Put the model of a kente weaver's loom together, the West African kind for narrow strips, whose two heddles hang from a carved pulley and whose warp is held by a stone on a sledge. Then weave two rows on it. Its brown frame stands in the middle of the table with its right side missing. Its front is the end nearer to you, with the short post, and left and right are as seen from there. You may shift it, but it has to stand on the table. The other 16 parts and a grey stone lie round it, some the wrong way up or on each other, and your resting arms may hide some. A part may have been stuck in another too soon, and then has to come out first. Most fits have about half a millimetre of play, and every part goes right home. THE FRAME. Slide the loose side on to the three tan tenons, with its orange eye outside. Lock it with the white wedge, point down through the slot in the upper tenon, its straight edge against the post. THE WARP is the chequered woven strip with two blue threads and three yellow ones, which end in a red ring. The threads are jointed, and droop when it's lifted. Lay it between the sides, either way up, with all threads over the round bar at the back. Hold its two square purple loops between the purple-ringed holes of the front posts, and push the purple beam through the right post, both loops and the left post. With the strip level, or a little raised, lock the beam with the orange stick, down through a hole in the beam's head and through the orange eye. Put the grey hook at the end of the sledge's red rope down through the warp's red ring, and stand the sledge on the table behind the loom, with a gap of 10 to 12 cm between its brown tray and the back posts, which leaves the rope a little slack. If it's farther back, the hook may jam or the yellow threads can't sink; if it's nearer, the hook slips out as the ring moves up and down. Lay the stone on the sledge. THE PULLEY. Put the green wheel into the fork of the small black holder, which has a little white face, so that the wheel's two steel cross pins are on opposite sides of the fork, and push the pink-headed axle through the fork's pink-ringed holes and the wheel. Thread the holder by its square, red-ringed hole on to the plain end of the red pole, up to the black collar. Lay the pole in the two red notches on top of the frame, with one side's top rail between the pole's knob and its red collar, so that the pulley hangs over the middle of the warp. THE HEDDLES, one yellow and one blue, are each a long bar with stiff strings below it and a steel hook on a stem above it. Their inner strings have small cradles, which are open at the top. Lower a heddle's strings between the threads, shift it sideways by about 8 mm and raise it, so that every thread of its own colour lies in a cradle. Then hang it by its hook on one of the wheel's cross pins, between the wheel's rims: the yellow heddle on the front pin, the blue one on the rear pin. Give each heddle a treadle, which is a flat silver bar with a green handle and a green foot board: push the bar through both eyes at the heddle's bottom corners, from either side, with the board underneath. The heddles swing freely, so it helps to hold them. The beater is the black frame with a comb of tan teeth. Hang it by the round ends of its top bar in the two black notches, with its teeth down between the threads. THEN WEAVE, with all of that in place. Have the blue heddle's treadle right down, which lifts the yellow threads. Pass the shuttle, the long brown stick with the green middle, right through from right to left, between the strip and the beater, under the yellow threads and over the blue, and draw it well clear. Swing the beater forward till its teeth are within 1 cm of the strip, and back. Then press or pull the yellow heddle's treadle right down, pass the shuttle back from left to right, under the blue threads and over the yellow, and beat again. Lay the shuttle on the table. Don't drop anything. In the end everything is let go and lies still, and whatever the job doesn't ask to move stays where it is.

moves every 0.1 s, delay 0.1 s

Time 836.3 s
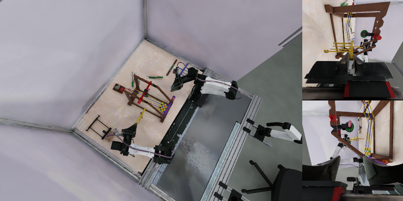C574 R538767352405515471513599510079 L470775283509527596512404526012

R498502500 L502496501
L502495501
L501495501
L501495501
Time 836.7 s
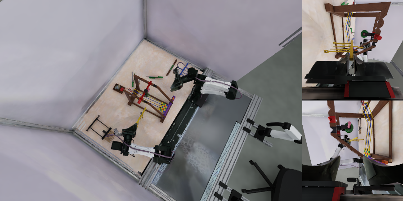C574 R538767352405516472514599509079 L470775283509528596511404527012

L501495501
L501495501
L501495501
L501495501
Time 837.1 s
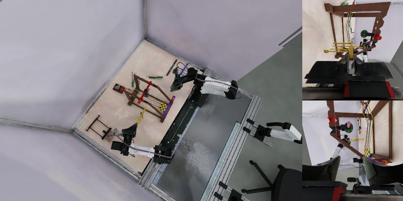C574 R537768352405516472514599509079 L470775283509527596511404526012

L501495500
L501496500
L501498500
hold
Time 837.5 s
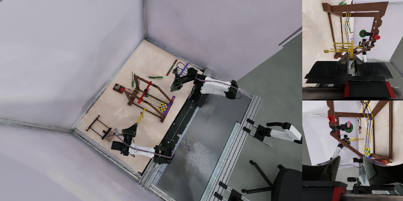C574 R537768352405516472514599509079 L470774283509525596510403524012

hold
hold
hold
L503499507
L507499514
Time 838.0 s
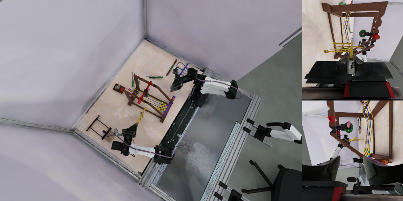C574 R537768352405516472514599509079 L471774283509525596510403524012

L511499520
L509498523
L504499523
L500501523498497502490
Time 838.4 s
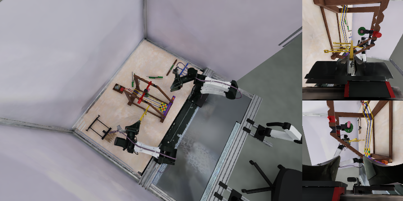C574 R537768352405516472514599509079 L477773289513522597510403521012

L498502524497496502490
L497502524497495503490
L496502523497494503490
L495502521497493503490
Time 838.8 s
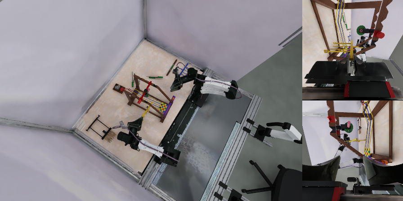C574 R537768352405516472514599509079 L481773295516522596509403521012

L492502518498493504490
L489503513498493504490
L489503511498493504490
L489503510498493504490
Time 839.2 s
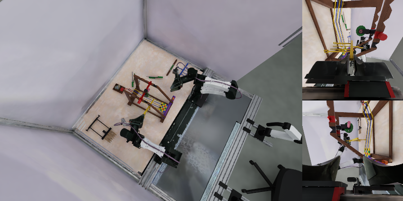C574 R537768352405516472514599509079 L483773300515522596509403521012

L492503511498494504490
L492503511498494504490
L492502512498494504490
L491503510498494504490
